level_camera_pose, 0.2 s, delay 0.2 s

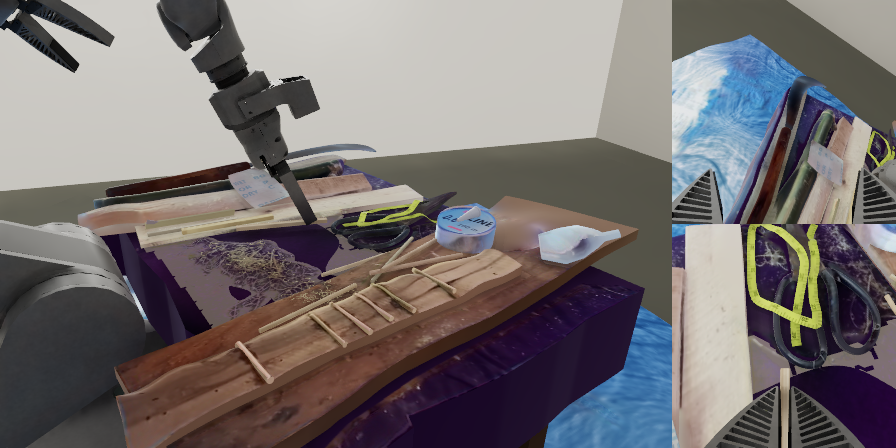R -45 335 800, 41 91 11, 24 0 -97, 7. L -401 97 910, 65 64 41, 73 -37 -57, 119. Camera 348, 0 40 92, 100 0 0
R489584450541591511524500403007 L400524477565564541573463443119

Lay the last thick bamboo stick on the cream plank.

R490580450541590510523500403003
